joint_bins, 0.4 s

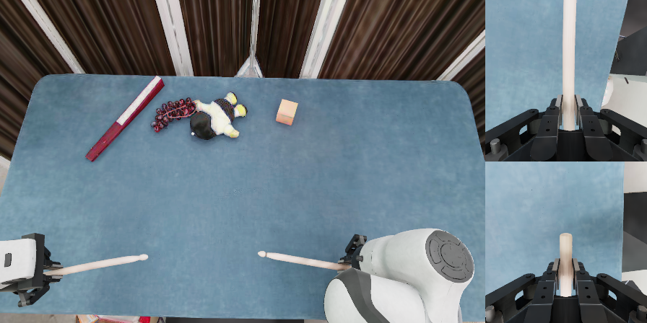R joints 6 -21 -9 -175 8 154 41, 295 -244 114, 1 12 -99, -100 9 0, 14. L joints 13 -30 29 -172 10 140 61, 242 399 142, 2 -16 -99, -97 -26 2, 14. Camera 233 1 880, 37 1 -93, 6 -100 2

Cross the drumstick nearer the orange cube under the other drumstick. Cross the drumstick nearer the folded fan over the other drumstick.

132 129 140 142 133 118 158 0 111 111 104 127 110 121 87 1
